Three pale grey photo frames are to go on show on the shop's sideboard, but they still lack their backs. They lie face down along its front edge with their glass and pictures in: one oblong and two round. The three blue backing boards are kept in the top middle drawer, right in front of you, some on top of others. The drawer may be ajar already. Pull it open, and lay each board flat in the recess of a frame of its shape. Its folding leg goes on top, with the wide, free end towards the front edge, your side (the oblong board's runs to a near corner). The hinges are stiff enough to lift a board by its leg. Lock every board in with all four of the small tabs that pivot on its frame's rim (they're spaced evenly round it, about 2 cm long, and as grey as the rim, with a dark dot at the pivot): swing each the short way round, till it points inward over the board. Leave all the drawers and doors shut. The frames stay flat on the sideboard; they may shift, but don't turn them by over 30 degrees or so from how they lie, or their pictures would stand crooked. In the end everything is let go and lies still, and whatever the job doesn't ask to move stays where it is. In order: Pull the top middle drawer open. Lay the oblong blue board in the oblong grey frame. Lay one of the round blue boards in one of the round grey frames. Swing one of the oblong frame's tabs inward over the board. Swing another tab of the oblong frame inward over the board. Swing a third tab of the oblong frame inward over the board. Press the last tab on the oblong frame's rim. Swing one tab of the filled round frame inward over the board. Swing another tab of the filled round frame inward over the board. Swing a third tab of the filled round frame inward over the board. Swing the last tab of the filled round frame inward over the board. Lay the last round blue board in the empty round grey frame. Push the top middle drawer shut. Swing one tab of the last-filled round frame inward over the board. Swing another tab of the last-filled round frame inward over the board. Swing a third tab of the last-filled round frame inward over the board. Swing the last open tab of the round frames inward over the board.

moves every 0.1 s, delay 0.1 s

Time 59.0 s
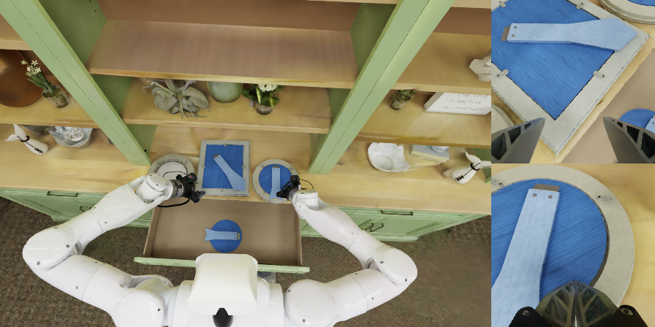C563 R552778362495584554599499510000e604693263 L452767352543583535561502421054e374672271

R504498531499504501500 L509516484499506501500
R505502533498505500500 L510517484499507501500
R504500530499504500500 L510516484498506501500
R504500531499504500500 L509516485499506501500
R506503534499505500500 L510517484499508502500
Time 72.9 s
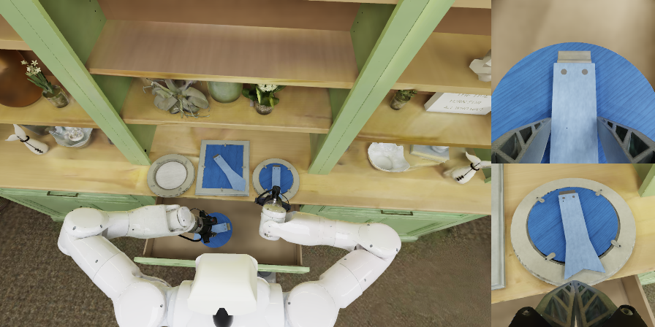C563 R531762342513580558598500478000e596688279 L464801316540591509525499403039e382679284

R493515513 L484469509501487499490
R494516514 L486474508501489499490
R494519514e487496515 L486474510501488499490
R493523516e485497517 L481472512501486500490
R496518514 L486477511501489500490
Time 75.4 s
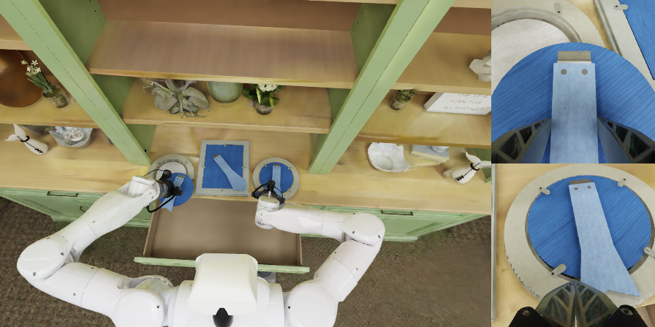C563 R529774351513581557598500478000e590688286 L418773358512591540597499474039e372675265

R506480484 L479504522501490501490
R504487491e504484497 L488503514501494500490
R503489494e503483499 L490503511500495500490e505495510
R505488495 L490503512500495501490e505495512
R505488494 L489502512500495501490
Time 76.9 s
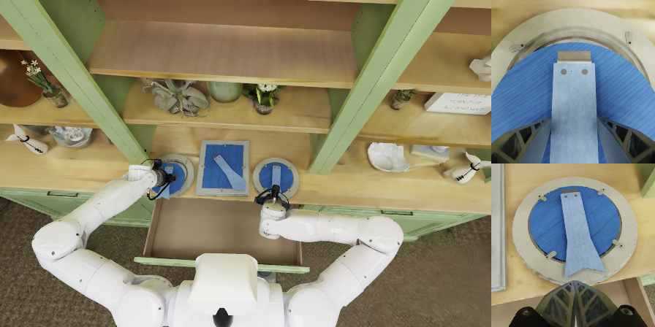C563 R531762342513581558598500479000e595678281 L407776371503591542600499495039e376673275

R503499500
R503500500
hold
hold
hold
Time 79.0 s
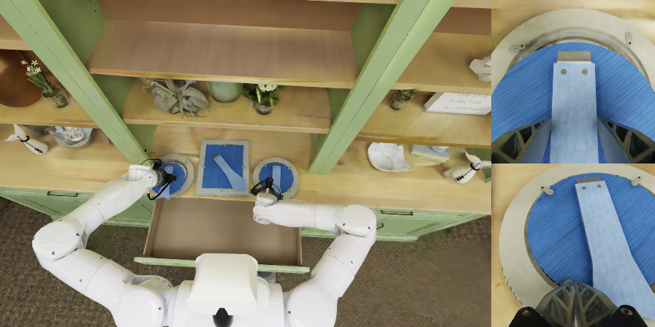C563 R527781360513581558598500478000e585685292 L407776371503591542600499495039e377673275

R499495506
R499490504
R503484490 L501505514
R507482477 L502510529
R506487479 L503508524
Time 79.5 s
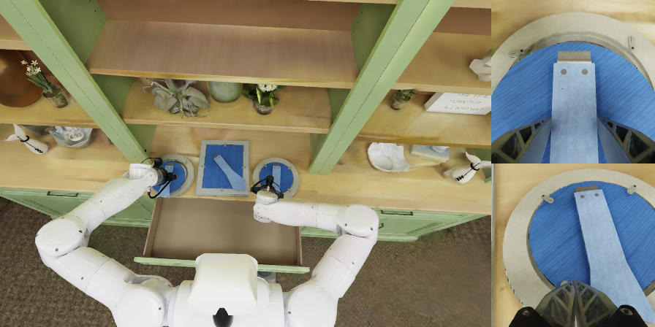C563 R528776356513581557597500478000e586683290 L407778377503591542600499495039e378673278

R505485482 L502507510
R506482483 L501508501
R505481484 L501508499
R503489491 L501505499
R501490494 L500503499
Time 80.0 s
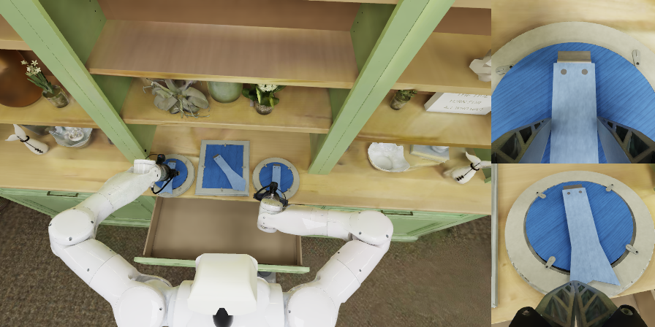C563 R530770348513581558598500478000e592679285 L408781379503591542600499495039e382674284

R502489493 L500503499
R502488494 L500503499
R502490495e502489498 L500503499
R502492497e500488499 L500502499
R502492498 L500502499
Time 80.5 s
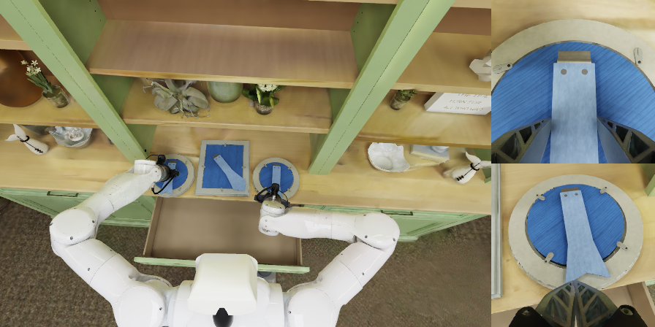C563 R531765345513581557598500478000e593677283 L408781379503591542600499495039e382674284

R501493497 L500502499
R501494496 L500502499
R501494497
R501496499 L500501500
R501498500e498493501
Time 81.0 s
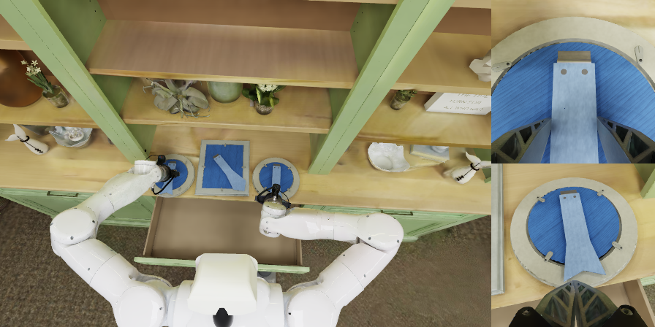C563 R531763344513581558598500478000e594674282 L408782379503591542600499495039e382674284

Re498493502
hold
hold
hold
hold
R499512491500498500500 L500501500500501500516
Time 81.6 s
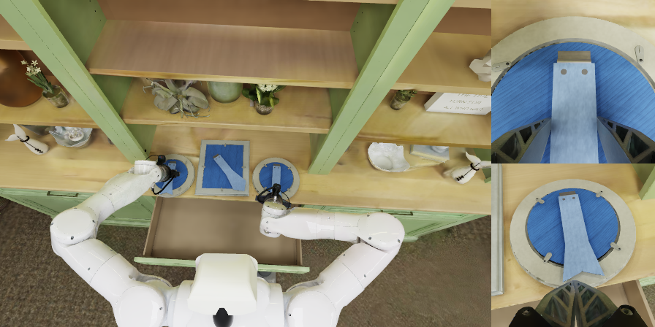C563 R532762344513581558598500478000e594674282 L408782379503591542600499495039e382674284

R498524482500496500500 L500501500500501500516
R499532475499496500500 L499500499500500500513
R501531474500496500500 L499500499
R503531472500495500500
R503531471499495500500
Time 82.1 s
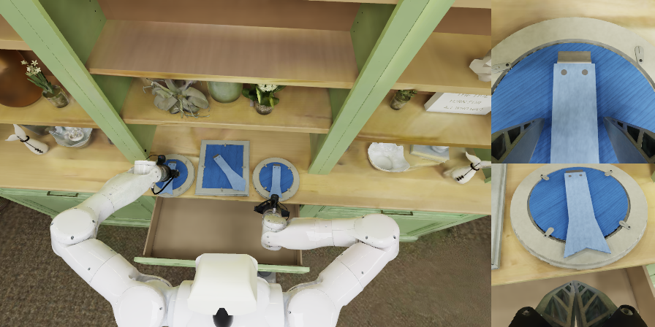C563 R530774335508579561599501486000e595678281 L408782379503590543600499494054e382674284

R505529470499494500500
R506527469499494500500
R508527468499495500500
R507524467500494500500 L500499500
R509523464500493499500 L500498499
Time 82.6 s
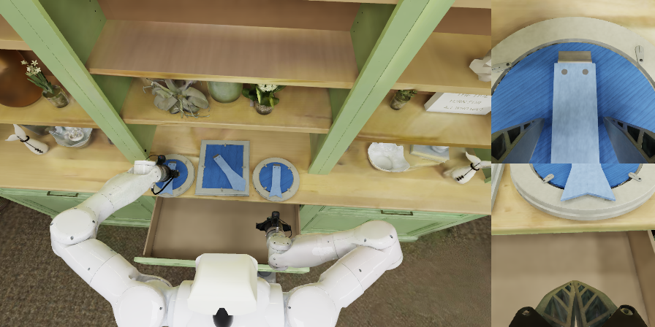C563 R531786322500578563600502497000e598684277 L408782379503590542600499495054e382674284

R510522464499493500500 L500497499
R511519463499493500500e515509476 L500497500
R512515463500493500500e516508473 L500498501
R511514462499494500500
R511512461499493499500 L500493501
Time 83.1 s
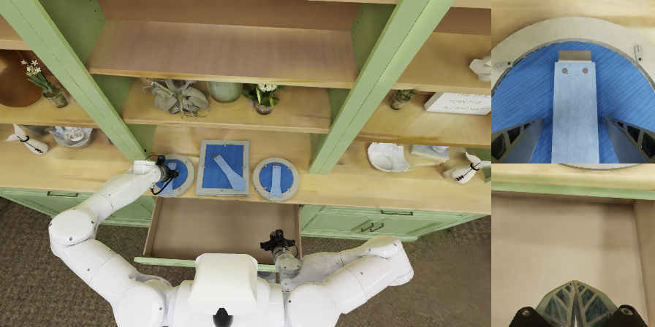C563 R534793305491576564599502511000e604687266 L408782379503591542600499494055e381674283

R511508461500492500500 L500488501
R512508461500493500500e515497463 L501486502
R512506462500493499500 L503486491501499500500
R512505461500492499500 L504484479502498500500
R512504464500492499500 L506485475
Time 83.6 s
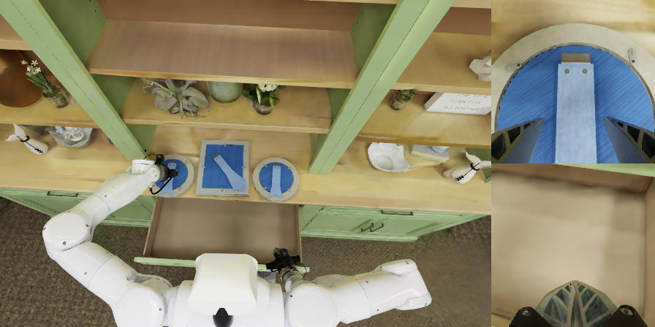C563 R536795287480575564596502528000e608686253 L408775375501590543600501496055e379673278

R513505465501492499500 L506485475503496499500
R511505465502490500500e496495522 L506484474504494499500
R511506467501490499500e495498526 L507486475504495499500
R512512468500488499500 L506485475504495500500
R513516471501488500500 L506484473504495500500
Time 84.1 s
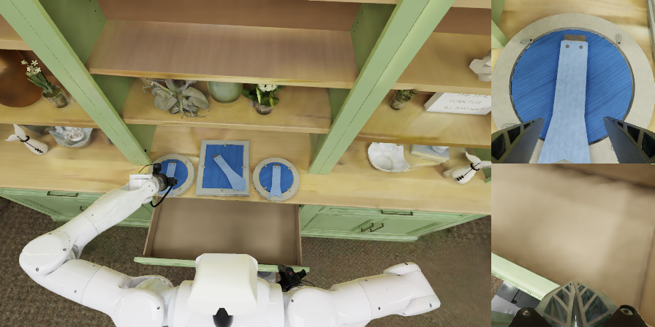C563 R539797271469572562590502543000e609683249 L409768362497588548600501504055e372674264

R513516476501489499500 L507486476504496499500
R513517486500493499500 L505489482503497499500
R511516495501495500500 L503491486502498499500
R511515500501496499500 L503492489502498499500
R509512500501497499500 L502494491502498500500
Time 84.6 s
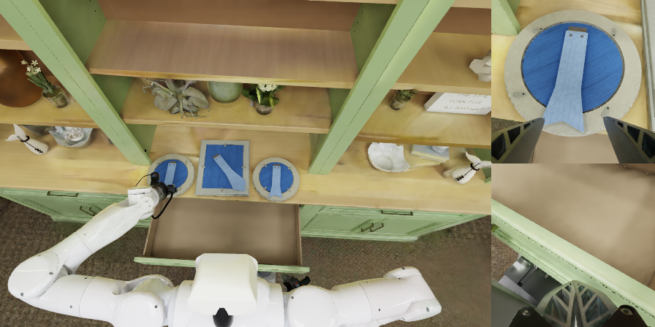C563 R544805264460571558583501556000e610684246 L411763352495585552600500509055e368678254

R507509500501497500500 L502495494
R506508499e501502495 L502495496
R505507500501498499500 L501495496501499500500
R504507499 L501496495
R505507499500498500500 L501496496501499500500
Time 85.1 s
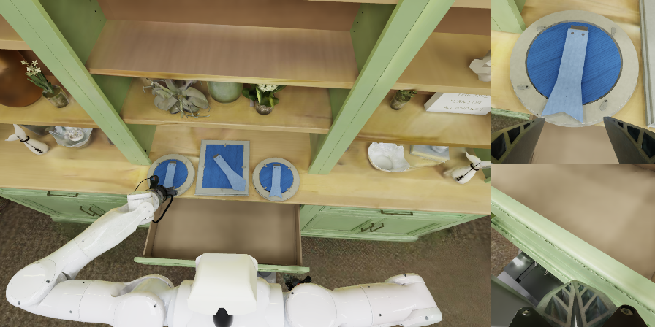C563 R546808264458571557581500559000e610685243 L411762349494585553599500511055e368680250

R505506499 L501496496502498500500
R504504500 L502497498
R502502499
R502501500
R502501500
